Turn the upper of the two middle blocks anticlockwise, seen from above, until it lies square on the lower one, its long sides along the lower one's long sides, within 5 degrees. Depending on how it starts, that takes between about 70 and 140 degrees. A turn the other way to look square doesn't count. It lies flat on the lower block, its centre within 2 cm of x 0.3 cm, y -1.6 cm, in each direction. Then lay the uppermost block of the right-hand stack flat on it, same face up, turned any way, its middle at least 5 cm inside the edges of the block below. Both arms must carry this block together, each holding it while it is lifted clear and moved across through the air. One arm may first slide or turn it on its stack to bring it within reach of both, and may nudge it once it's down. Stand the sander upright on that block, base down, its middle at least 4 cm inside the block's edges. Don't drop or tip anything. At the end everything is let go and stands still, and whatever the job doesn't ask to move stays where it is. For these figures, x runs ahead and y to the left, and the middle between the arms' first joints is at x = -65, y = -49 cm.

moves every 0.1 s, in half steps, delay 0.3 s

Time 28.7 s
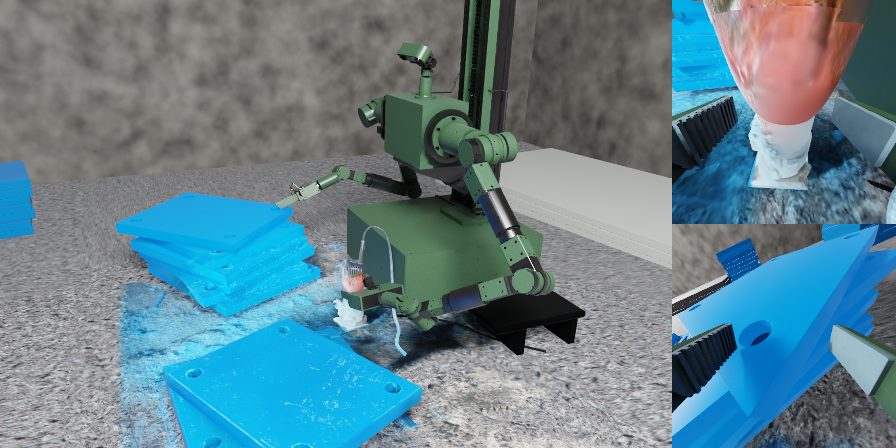C520 R442684797413537467478531593086e580683850 L514714674452527583587500550086e616659576

L495504507e502514513
L495502507e502516513
L495502507
L495502509
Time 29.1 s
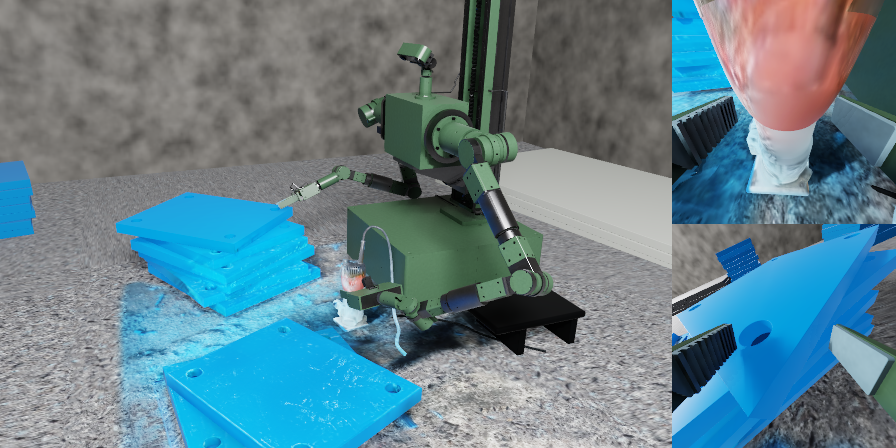C520 R442684797413537467478531593086e580683850 L513715675452527583587500550086e615660577

L495502507
L499502504
hold
L500500500500502500460
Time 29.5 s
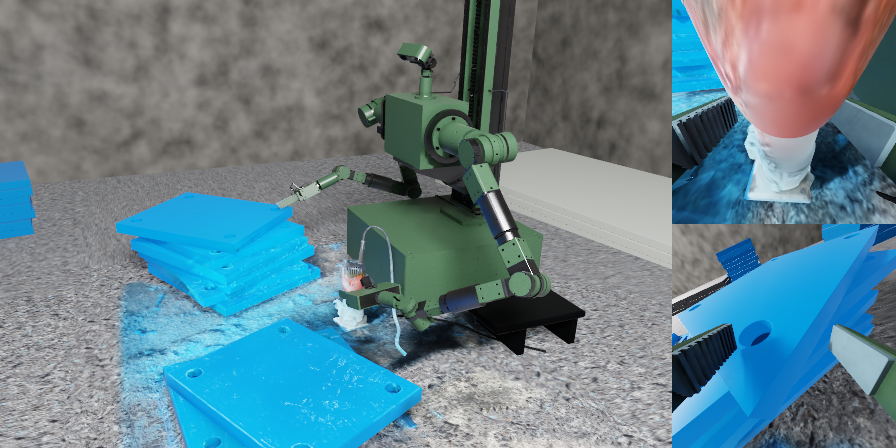C520 R442684797413537467478531593086e580683850 L512715677452527583587500550086e615662579

L498500499500502500460
L498500499500500500460
L500500500500500500460
L500500500500500500460
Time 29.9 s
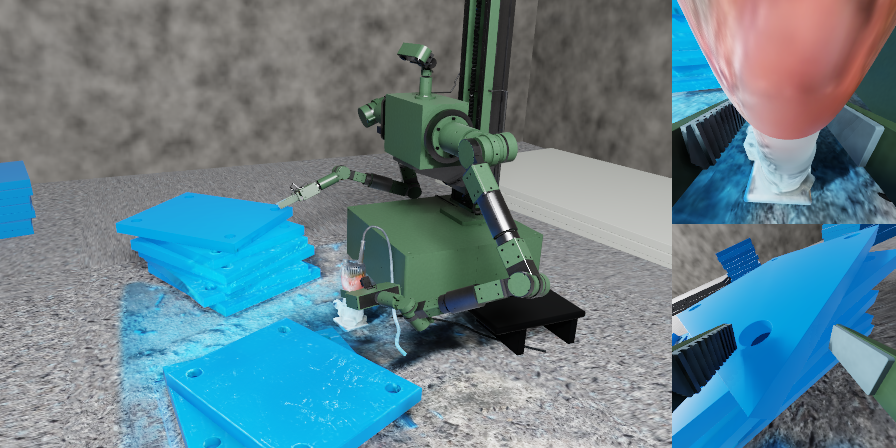C520 R442684797413537467478531593086e580683850 L512716677453527584587500549064e614663579

L498500499500500500460
hold
hold
hold
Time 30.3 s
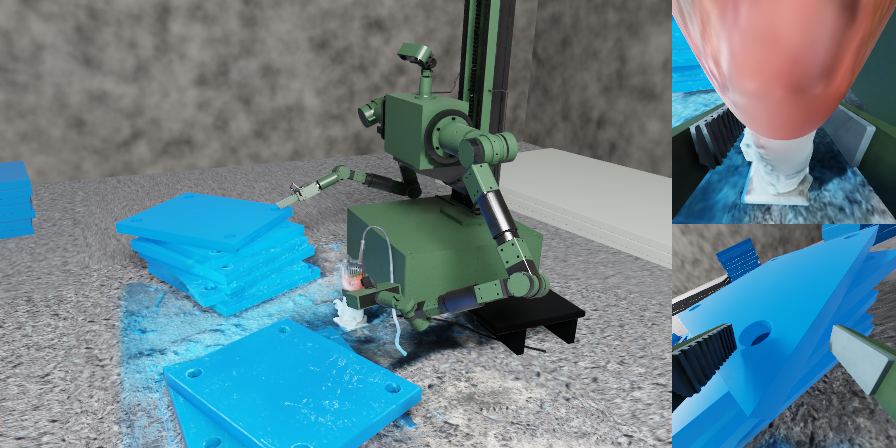C520 R442684797413537467478531593086e580683850 L512716677453527584587500549064e614662578

hold
L500496500
L500490500
L500480500
L500474500
L500480500
L501474503
L501468503e506494496
L501464503e506494496
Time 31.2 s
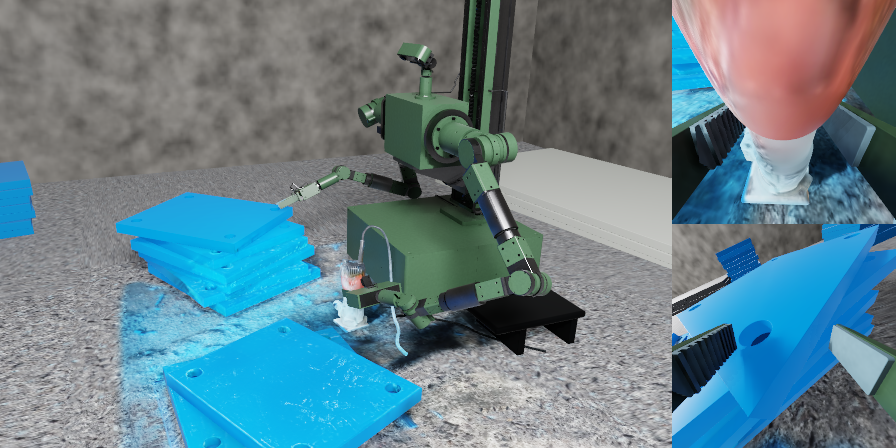C520 R442684797413537467478531593086e580683850 L512714676452529583587500550064e614660577

L503466503
L503466503
L499466502
L499468502
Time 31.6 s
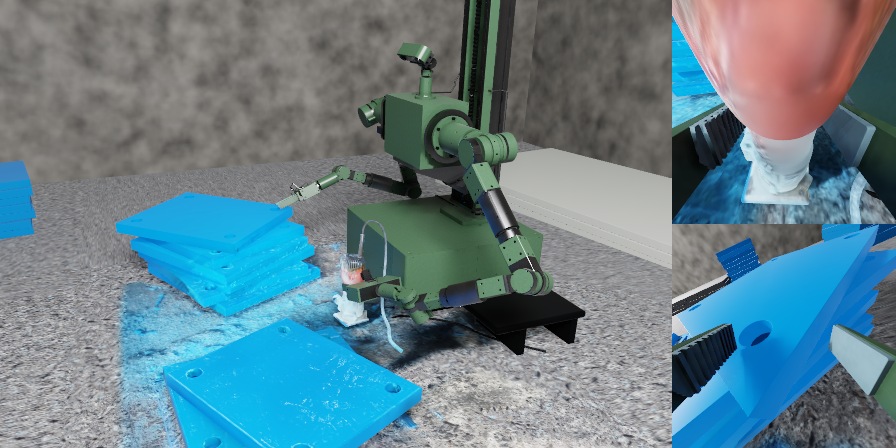C520 R442684797413537467478531593086e580683850 L513709676452529583587500550064e615658575

L501470503
L501468503
L501464504
L501464504
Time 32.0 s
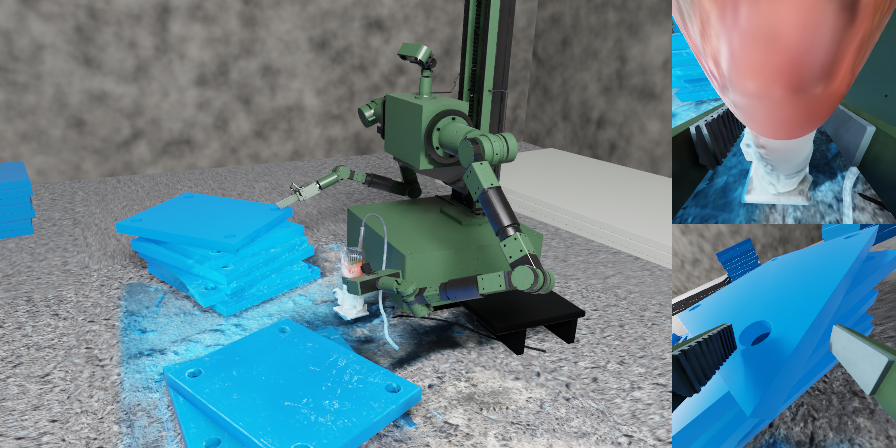C520 R442684797413537467478531593086e580683850 L512703676452529583587500550064e614655573

L501466503e502492494
L501466503e504492495
L501470503
L504470499
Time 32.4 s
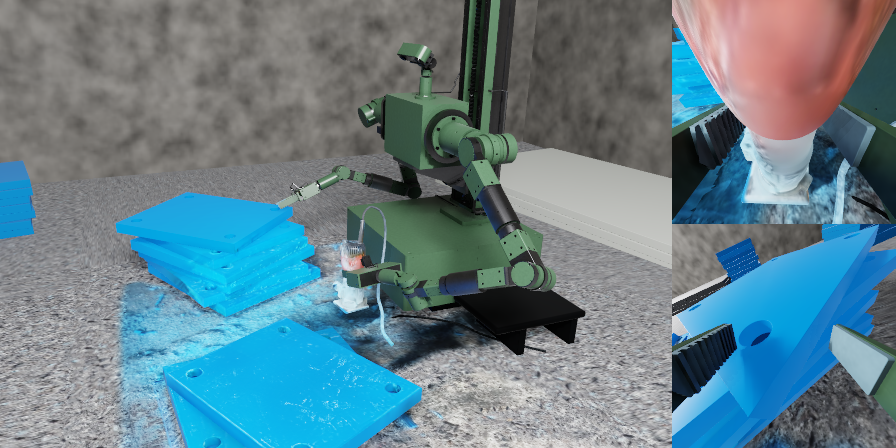C520 R442684797413537467478531593086e580683850 L512697676452529583586500550064e613652570

L505470493
L505468493
L505468493502498501490
L507468494e514486492
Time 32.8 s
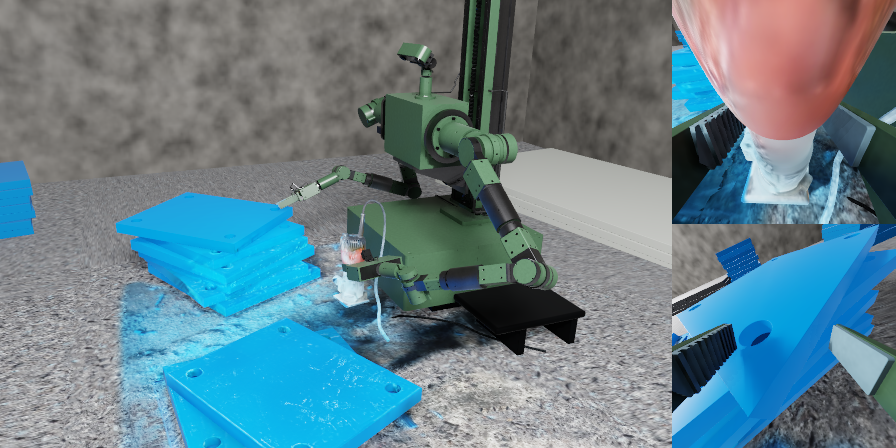C520 R442684797413537467478531593086e580683850 L513692675452529583587500550064e614649568

L506480496
L509488488500496500490
L511490481500492500490
L513492477503492499490
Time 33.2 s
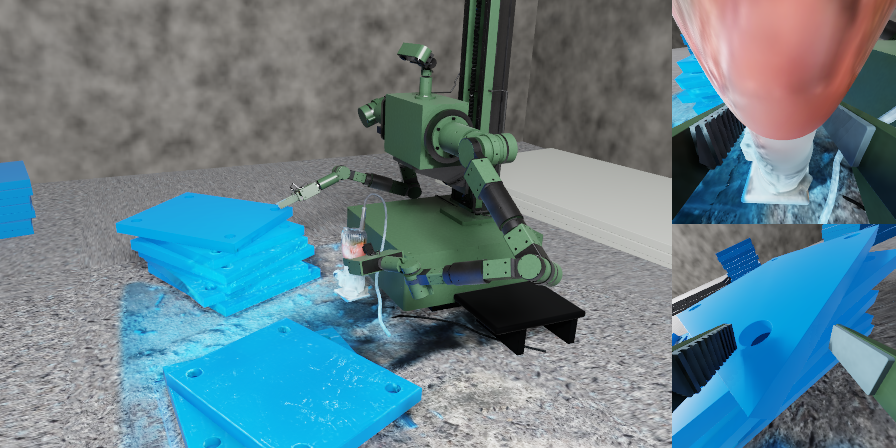C520 R442684797413537467478531593086e580683850 L513687674451528582586500551064e616646567

L515494478503492499490
L515494478502492501490
L514492480502492501490
L514494480503492499490
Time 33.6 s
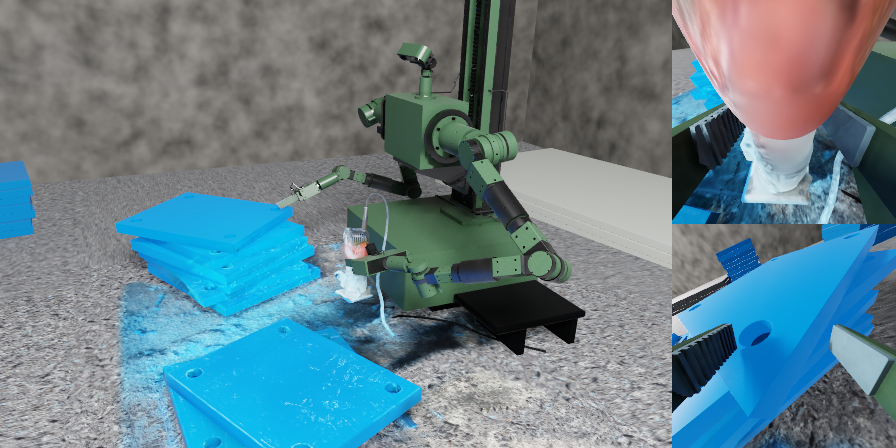C520 R442684797413537467478531593086e580683850 L515686668445529579582501557064e623644567

L514496480501492498490
L515496478501492498490
L515496478502494501490
L515496478502494501490
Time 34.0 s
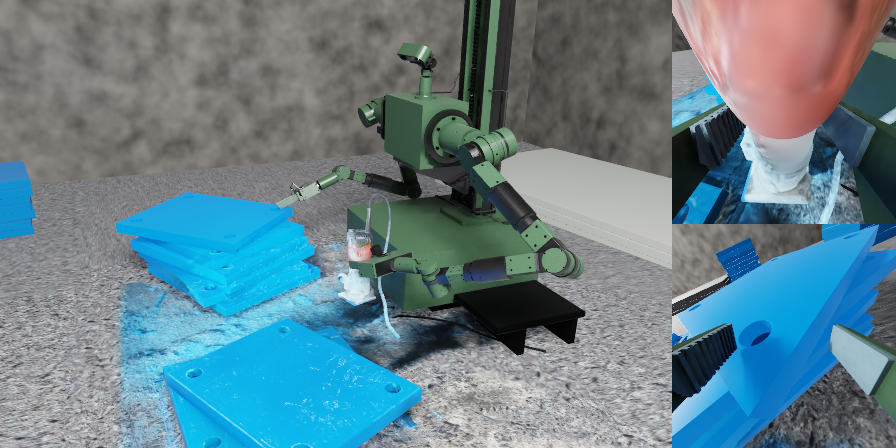C520 R442684797413537467478531593086e580683850 L517685663440529575578501563064e631642569

L516496478503492499490
L513496483503494499490
L513496483502494501490
L514494480502492501490
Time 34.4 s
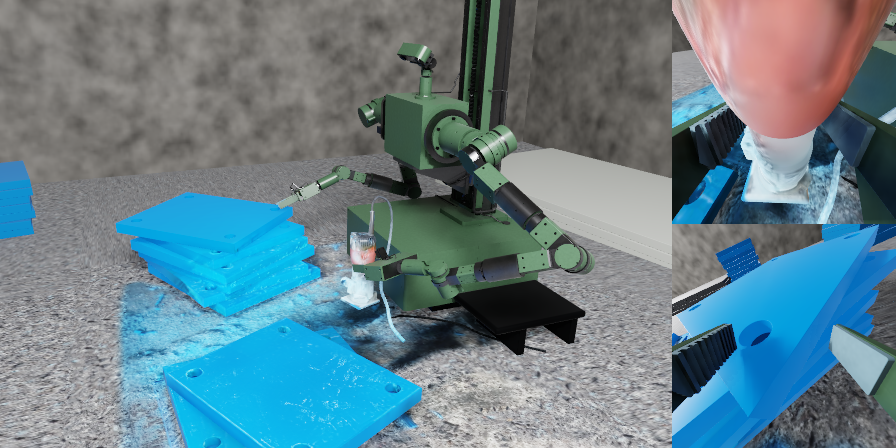C520 R442684797413537467478531593086e580683850 L520685657435529571574501567064e639640571

L515496478503492499490
L514496480502494501490
L514496480502494501490
L514496480502492501490
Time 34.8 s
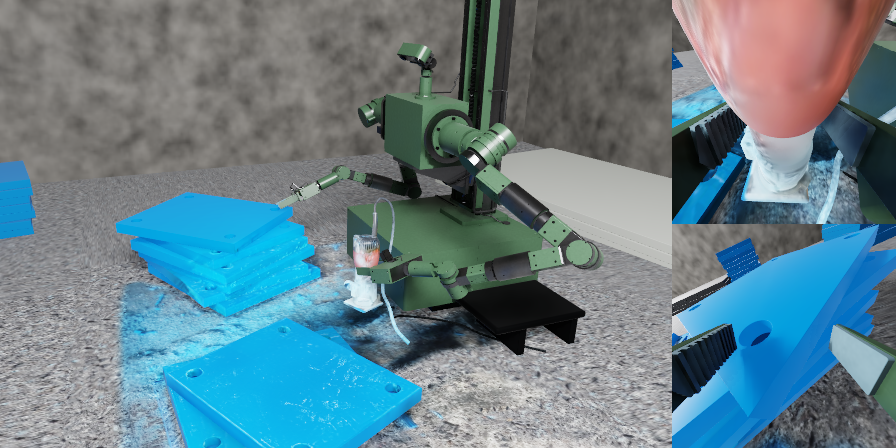C520 R442684797413537467478531593086e580683850 L522685652431529567570501572064e646639574

L513496481502494501490
L513496481502494501490
L511494481502494501490
L512494479503492499490
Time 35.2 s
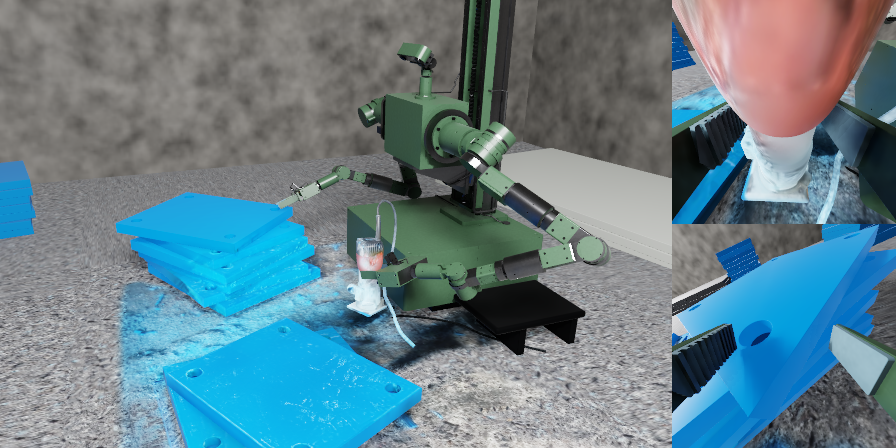C520 R442684797413537467478531593086e580683850 L524685647427529562566502576064e654638578

L514494480504492501490
L514496480504492501490
L512496479502492501490
L511494481
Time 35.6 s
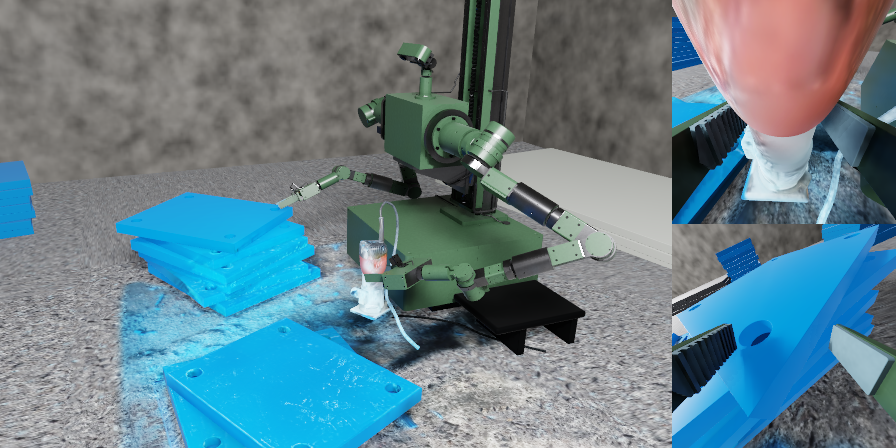C520 R442684797413537467478531593086e580683850 L526685642423528558561502580064e660637582

L511494483502494501490
L511494481502492501490
L512496479502492501490
L512494479502494501490
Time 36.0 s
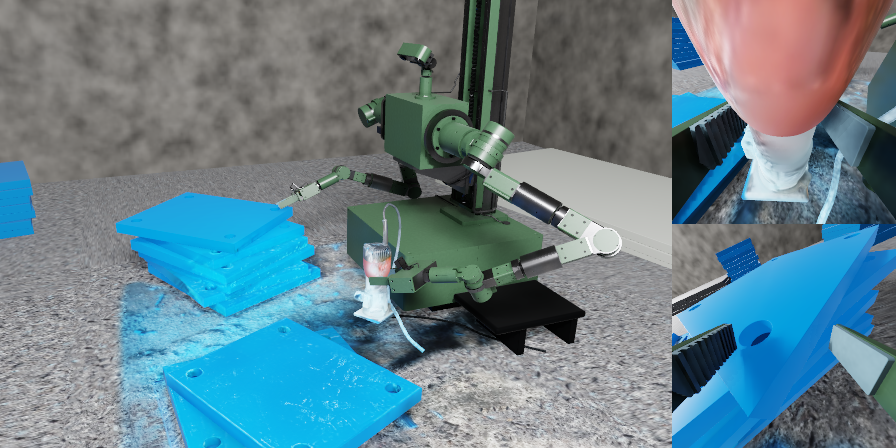C520 R442684797413537467478531593086e580683850 L529685636420528553556502583064e665637587

L513494477502494501490
L513494477502492501490
L511496483502494501490
L511496483504494501490
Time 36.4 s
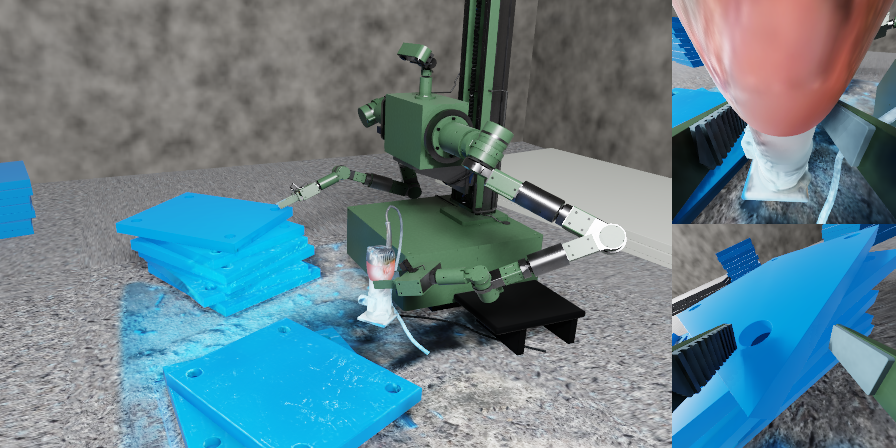C520 R442684797413537467478531593086e580683850 L531685631417528548551502586064e670636592

L511494481503494503490
L512494479501492503490
L512494479502492501490
L510494478502492501490
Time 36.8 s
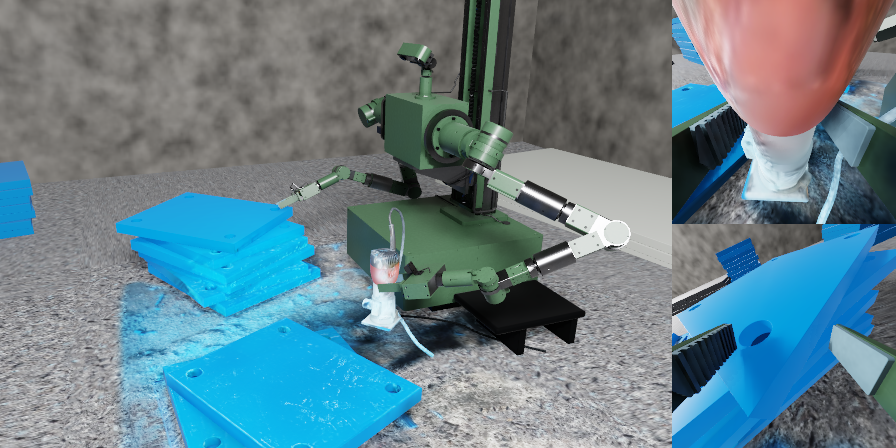C520 R442684797413537467478531593086e580683850 L534686626414528543546502589064e675636596

L510494478502492501490
L511494483502494501490
L511494483501494503490
L510494478501494503490
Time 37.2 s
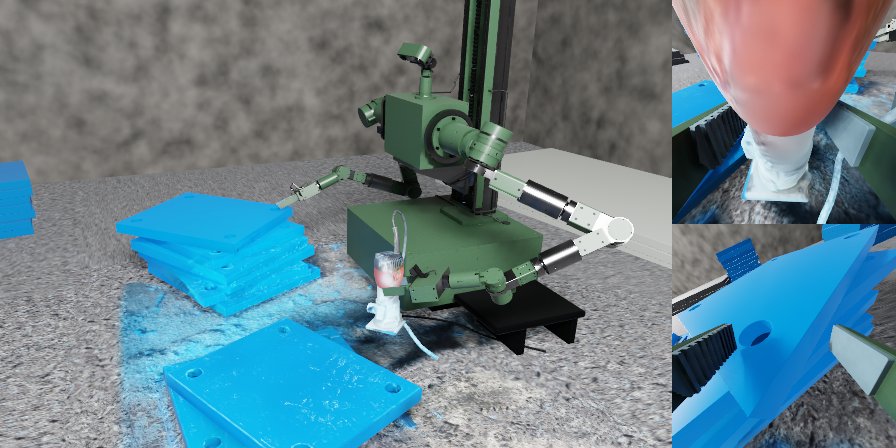C520 R442684797413537467478531593086e580683850 L536685620412528537539502592064e678636602

L511494476502494501490e512494515
L510494478502492501490
L512494479501492503490
L510494478503492503490
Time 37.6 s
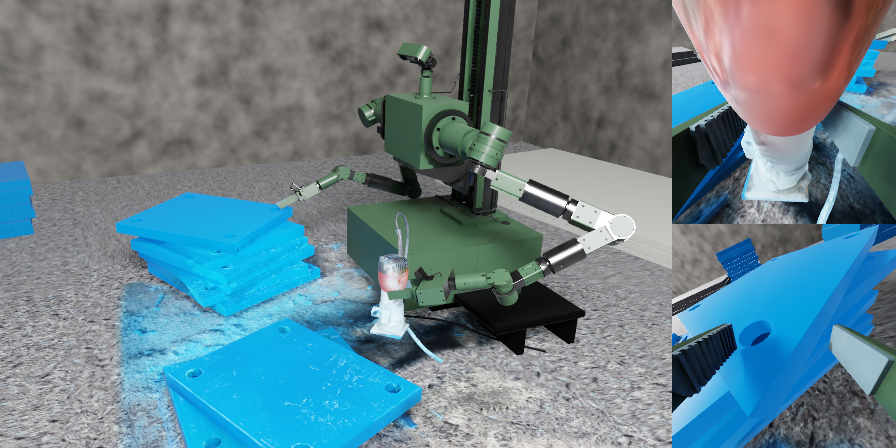C520 R442684797413537467478531593086e580683850 L538685615410528532535503594064e681635606

L509494482504494501490
L509494482502494501490e507494509
L509494480501494503490
L510496478501492503490
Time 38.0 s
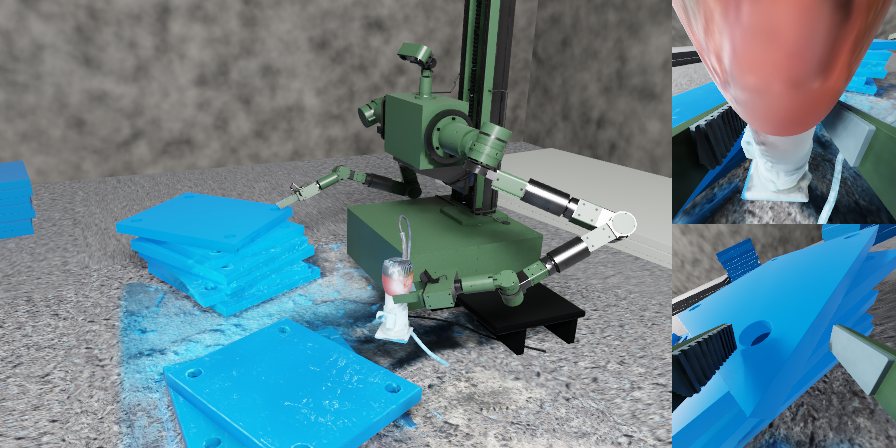C520 R442684797413537467478531593086e580683850 L541685610408527527528502596064e684635610

L510494478502492501490
L510494478502494501490
L511494476501494503490
L509494482501494503490
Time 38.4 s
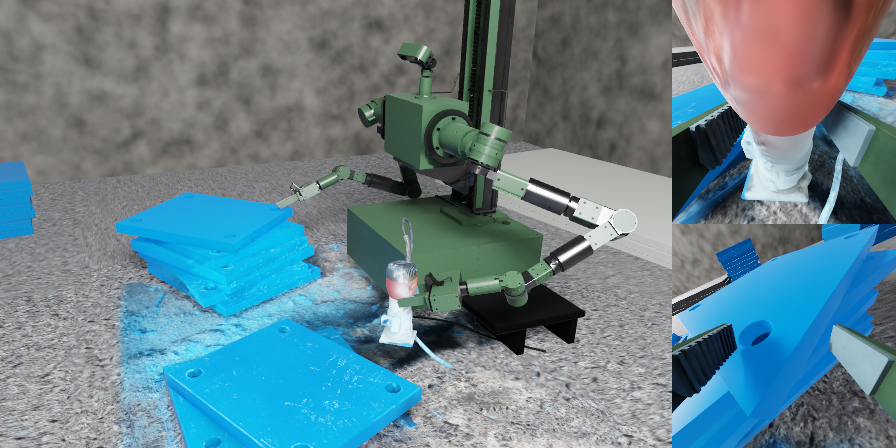C520 R442684797413537467478531593086e580683850 L543685604406527521522503597064e686635614

L509494482501494503490
L509494480501492503490
L510494478502492501490
L510494478502494501490
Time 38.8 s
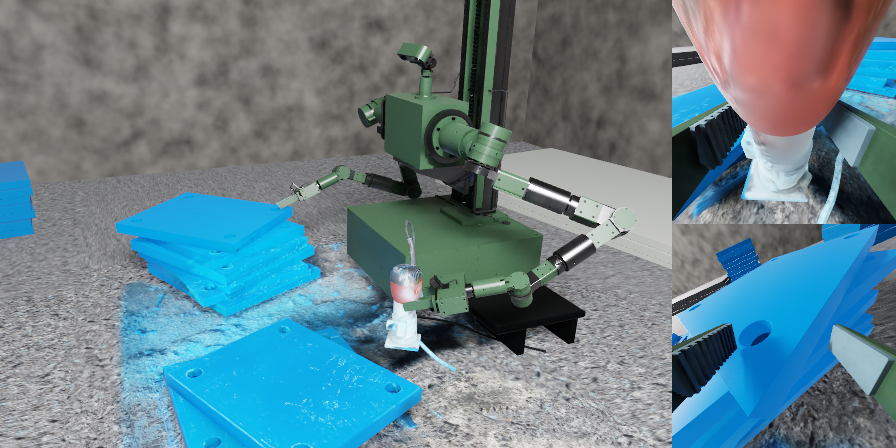C520 R442684797413537467478531593086e580683850 L545686599405527516517503598064e687635617

L510494478501494503490
L508494477501492503490
L507494481501494503490
L507494481501494503490
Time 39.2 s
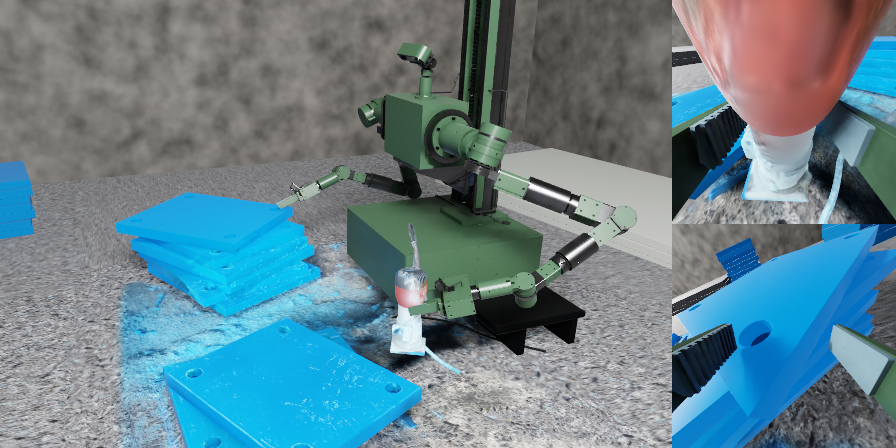C520 R442684797413537467478531593086e580683850 L548686594404527510511503599064e688635620

L509494480503492503490
L508492477501492503490
L509494476501492503490
L509494476501492503490
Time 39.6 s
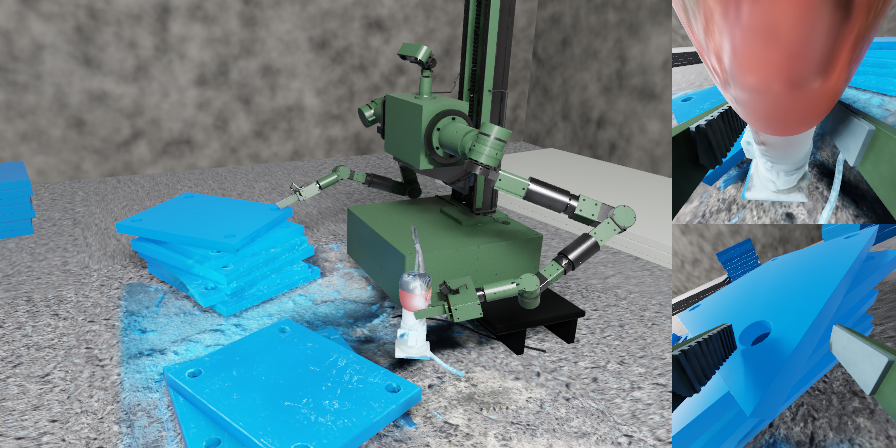C520 R442684797413537467478531593086e580683850 L550686589404527504505503600064e689636623

L510494478501494503490
L507494481501494503490
L507492481501494503490
L508492479501494503490
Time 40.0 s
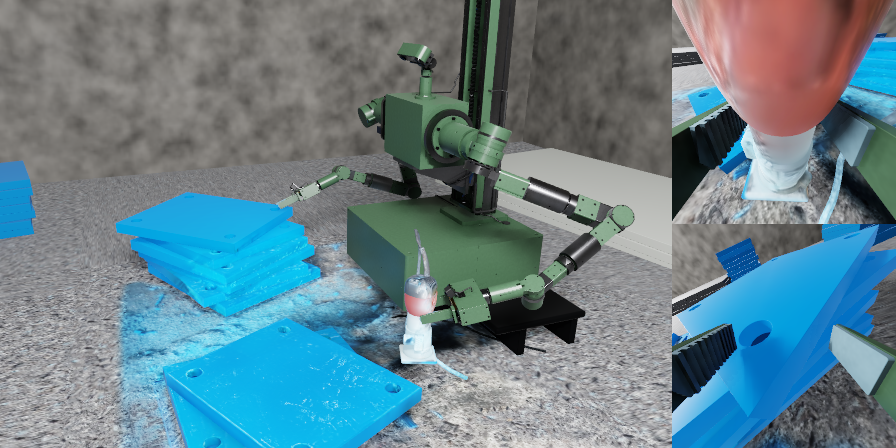C520 R442684797413537467478531593086e580683850 L553686584404526498499503600064e690636626

L508494477501492503490
L508494477501492503490
L508494477501494503490
L508494477501494503490
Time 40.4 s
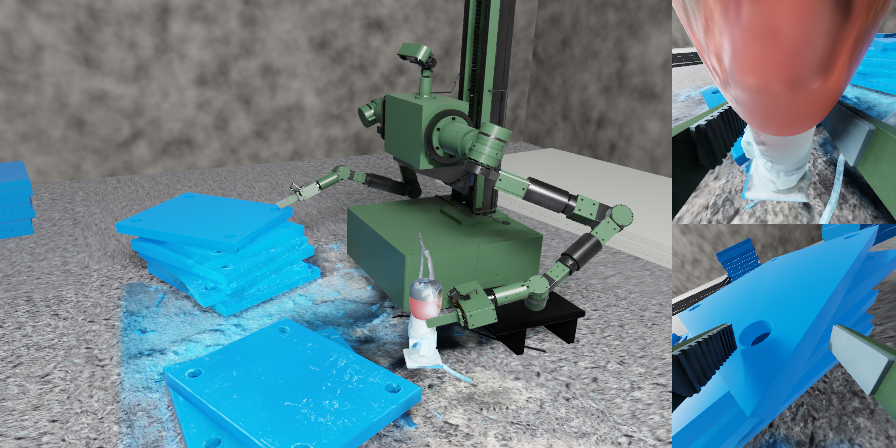C520 R442684797413537467478531593086e580683850 L555686578404526492492503600064e690637629

L507494481501494503490
L507494481501494503490
L508494477501492503490
L509494476501492503490
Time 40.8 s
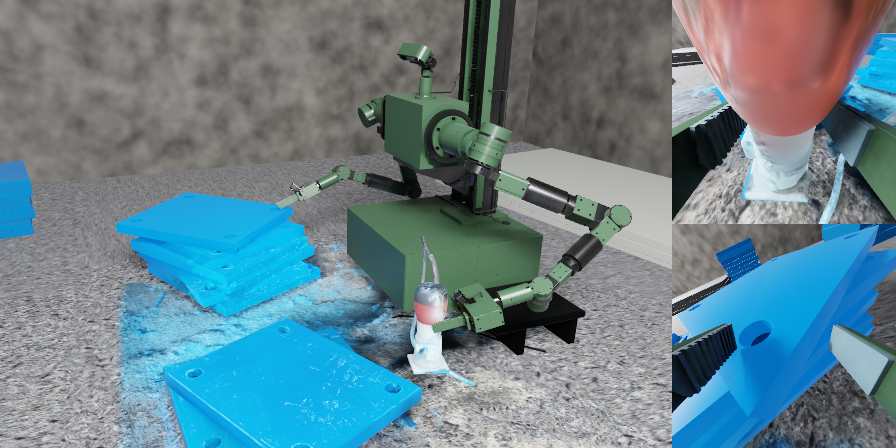C520 R442684797413537467478531593086e580683850 L558686573404526487487503599064e690638631

L508492477501492503490
L508492477501492503490
L508494477501494503490
L507494481501494503490
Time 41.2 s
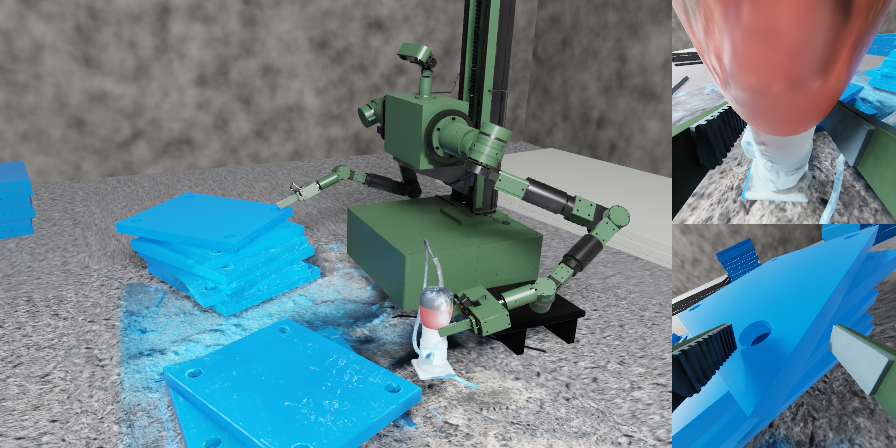C520 R442684797413537467478531593086e580683850 L560686568405526481481503598064e690639632

L507494481501494503490
L508494477501494503490
L507494475501492503490
L506494477501492503490
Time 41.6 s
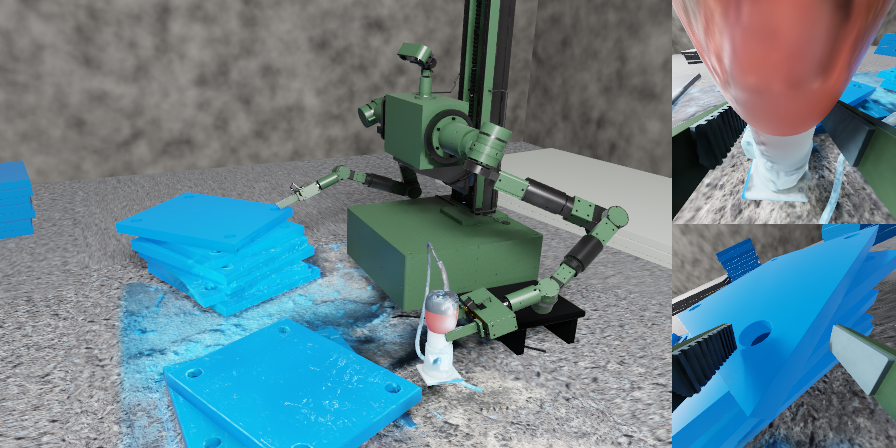C520 R442684797413537467478531593086e580683850 L562686562407526475475503597064e690640634

L508494477501492503490
L508494477501492503490
L505494481501494503490
L505492481499494502490
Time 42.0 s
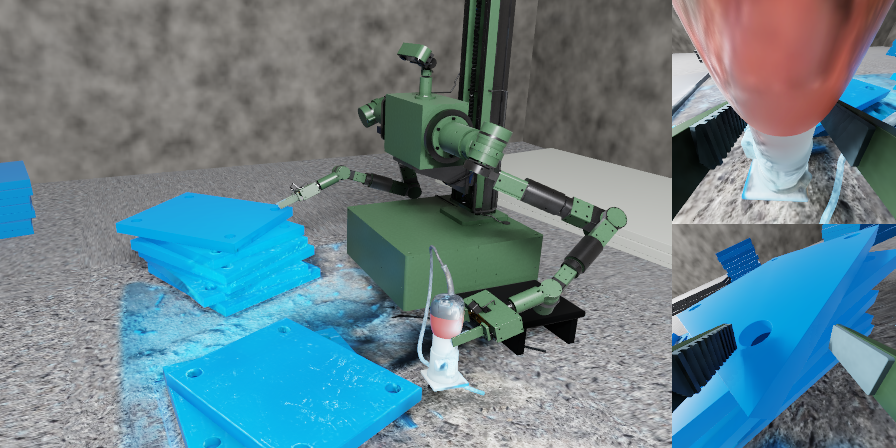C520 R442684797413537467478531593086e580683850 L565686557409526469469503595064e689641635

L508494477499494502490
L509494476501494504490
L507494475501492504490
L506492477501492503490
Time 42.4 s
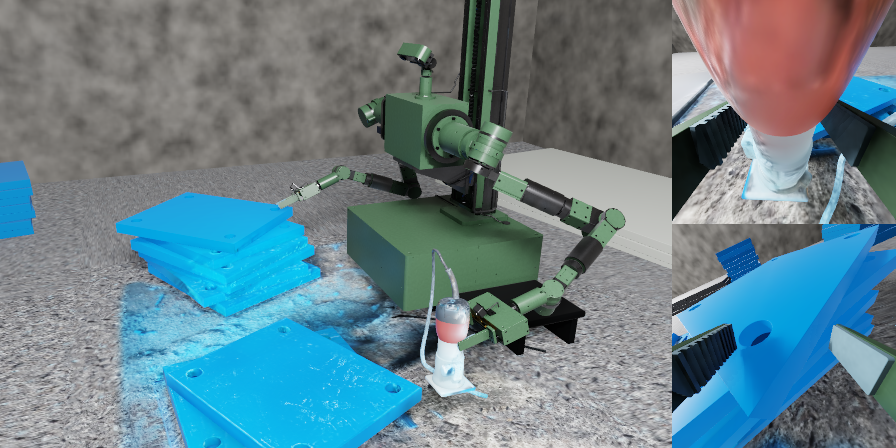C520 R442684797413537467478531593086e580683850 L567686552410526464463503593064e689643636

L508492477501494503490e499502497
L507494481499494502490
L505494481499494502490
L506494479501494503490
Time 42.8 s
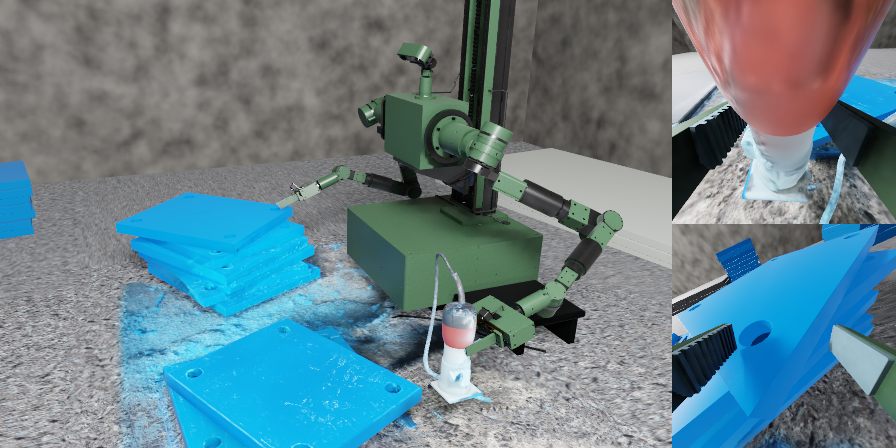C520 R442684797413537467478531593086e580683850 L570686546413525458457502590064e688644637

L507494475501492503490
L507494475499492502490
L506494477499494504490
L508494477501494504490
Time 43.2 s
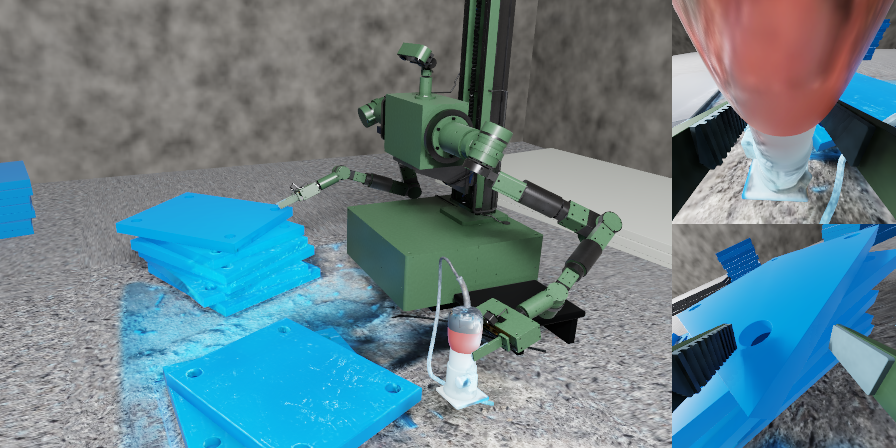C520 R442684797413537467478531593086e580683850 L572686541415525453452503588064e687646637

L505494481501494503490
L505492481499494502490
L506494477499494502490
L507494475501492503490
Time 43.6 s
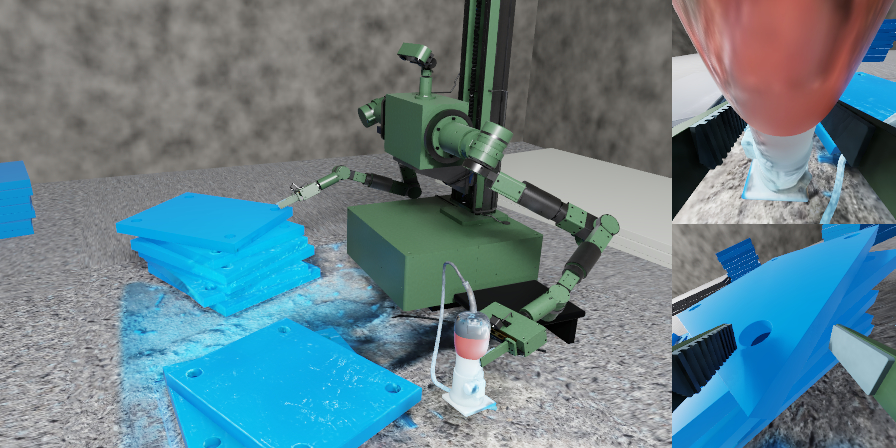C520 R442684797413537467478531593086e580683850 L575686536418525448447502585064e686648637

L507494475501492503490
L506492477499494504490
L506492477499494504490
L505494481499494502490
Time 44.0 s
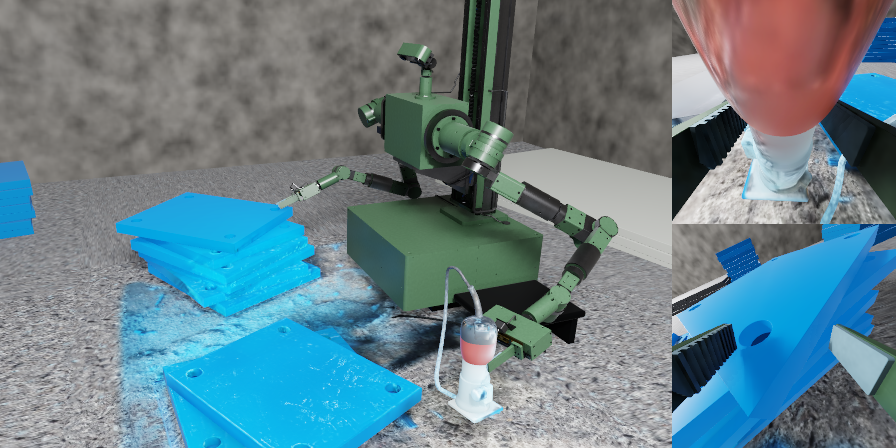C520 R442684797413537467478531593086e580683850 L577686530422525443442502581064e685649636

L506494479499494502490
L506494477501492503490
L507494475501492503490
L506494477499494502490
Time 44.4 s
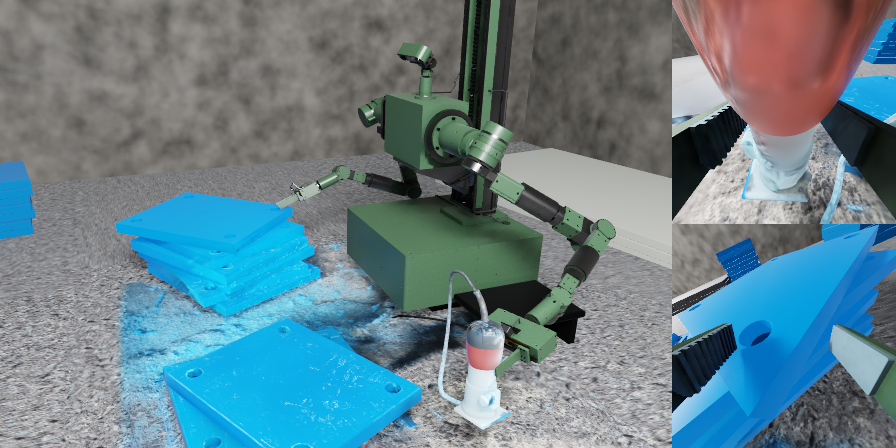C520 R442684797413537467478531593086e580683850 L579686526424524439438503578064e684651636

L506492477499494504490
L507494475499492504490
L504494478499494502490
L504492478499494502490
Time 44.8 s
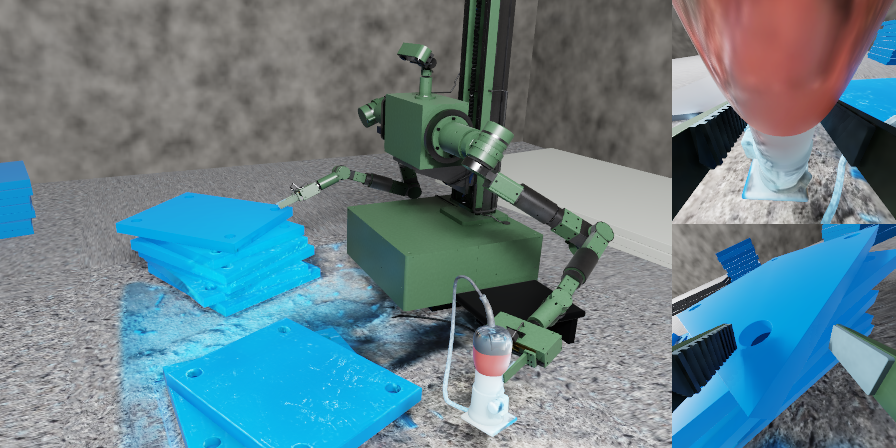C520 R442684797413537467478531593086e580683850 L582686520429524434433502574064e682653635

L505492476499494502490
L507494475499494502490
L506494477499492502490
L506494477501492504490
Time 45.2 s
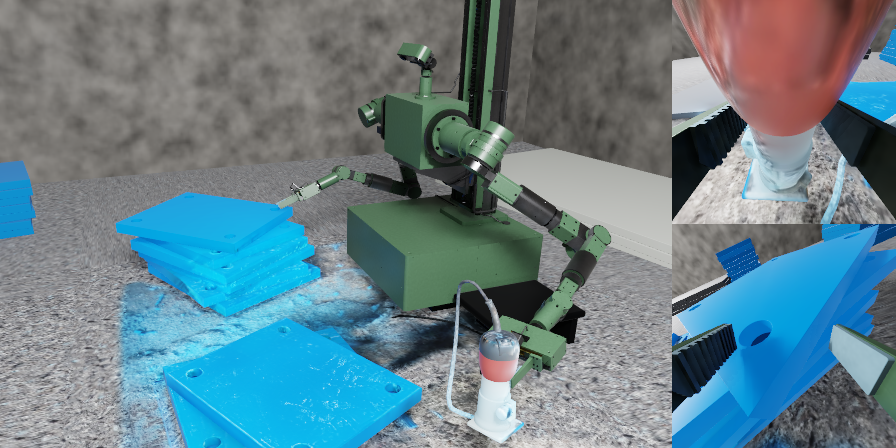C520 R442684797413537467478531593086e580683850 L585686515433524430428503570064e680655634

L507492475501494504490
L504492478499494502490
L504494478499494502490
L505494476499494502490
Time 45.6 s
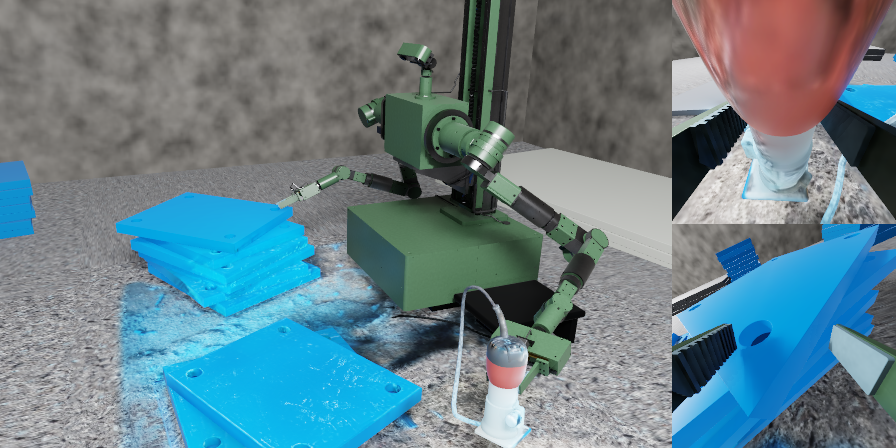C520 R442684797413537467478531593086e580683850 L587687509437524426424502565064e678657633

L507492475499494502490
L505492476499494504490
L505494476499492504490
L507494475499492502490
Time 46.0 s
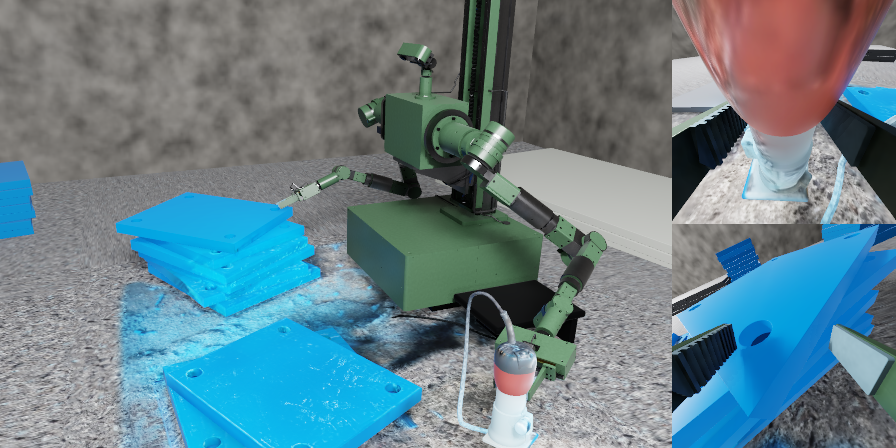C520 R442684797413537467478531593086e580683850 L589687505441524423421501561064e677658632

L506492479499494502490
L504492478499494502490
L505492476499494502490
L505492474497494501490
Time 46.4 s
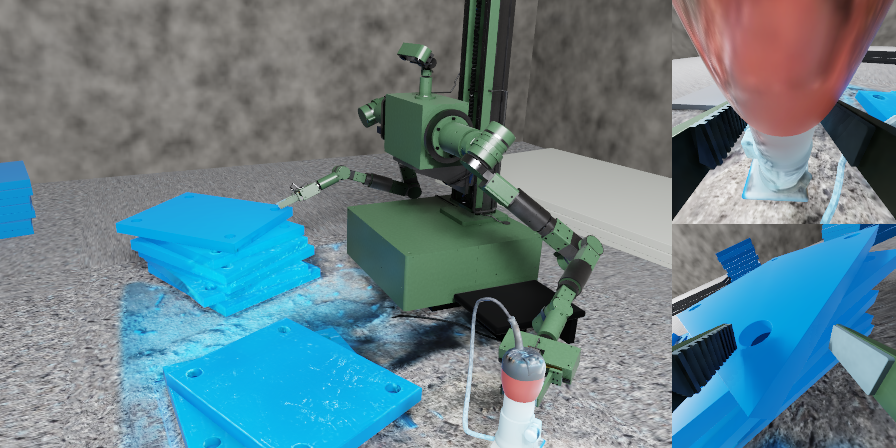C520 R442684797413537467478531593086e580683850 L592687499447524419417501555064e674661630

L505492474497494503490
L505492474499492504490
L505492474499492502490
L504492478499494502490
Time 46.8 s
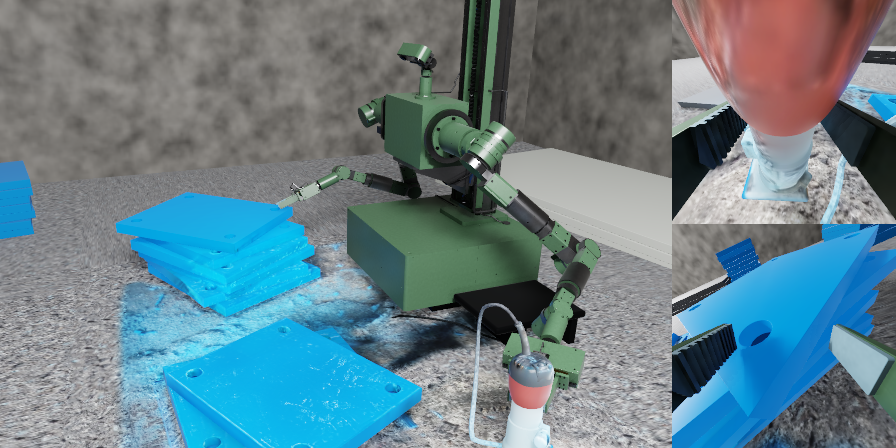C520 R442684797413537467478531593086e580683850 L595687494451523416414501551064e671663628

L504492478499494502490
L505492476499494502490
L505492474499494502490
L506492472499494504490
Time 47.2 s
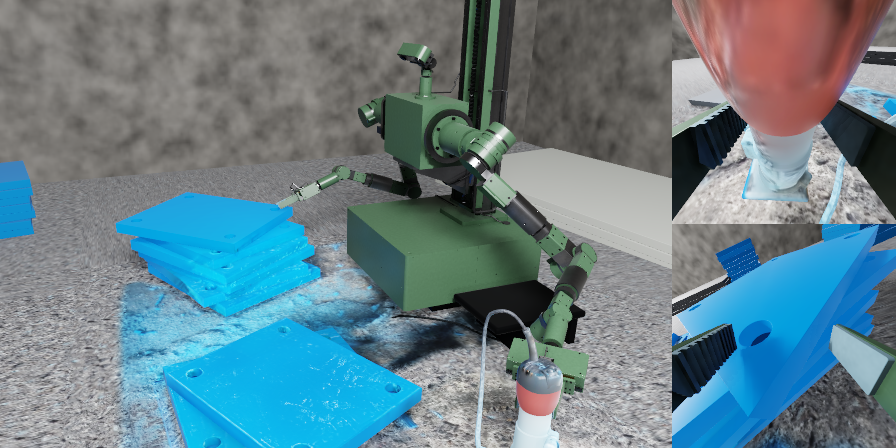C520 R442684797413537467478531593086e580683850 L597687489456524413411501546064e669665626

L506492472497494503490e474518490
L505492474497492501490
L504492478499494502490
L504494478499494502490
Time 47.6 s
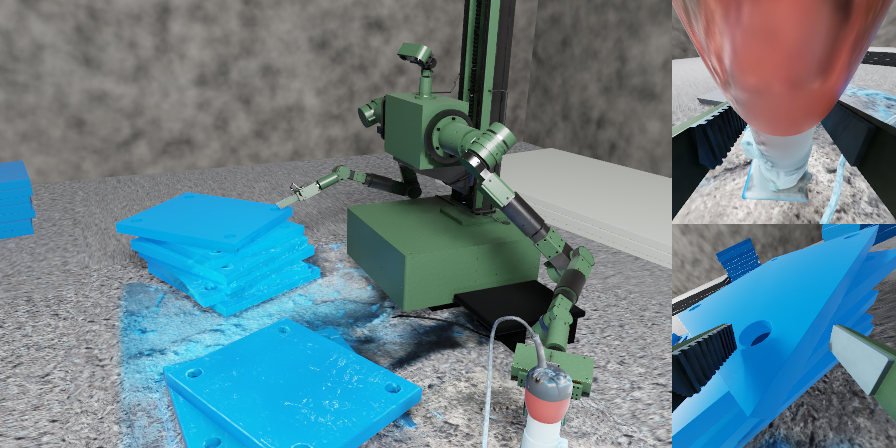C520 R442684797413537467478531593086e580683850 L600687483461523411408501540064e665667623

L505496476499492504490
L505496474497492503490
L503494475497494501490
L501494479499494502490
